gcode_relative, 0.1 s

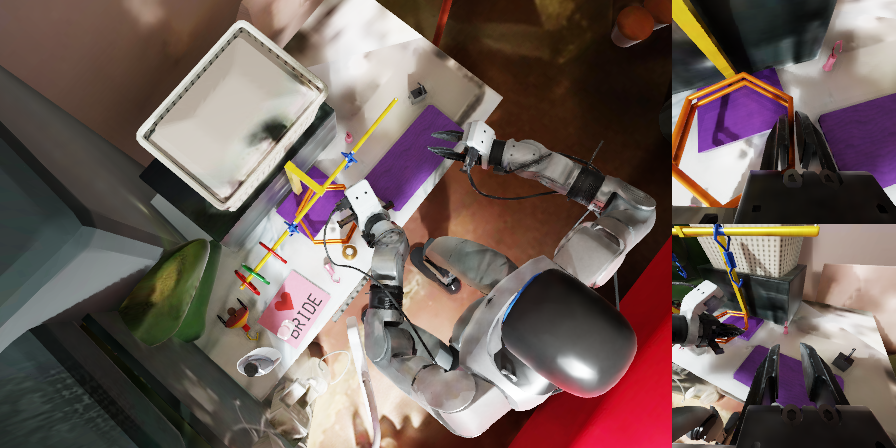R 282 -213 146, 88 36 -32, 37 -93 -1, 20. L 354 -46 46, 74 -23 -63, -32 -95 -2, 6. Camera 246 141 1170, 8 -11 -99, -78 -63 0

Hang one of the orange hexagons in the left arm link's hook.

T1 G91 G1 X0.0 Y0.0 Z0.0 A0.0 B0.0 C0.0 S19.6
T2 G91 G1 X-0.6 Y-0.3 Z-0.6 A0.0 B0.0 C0.0 S0.0
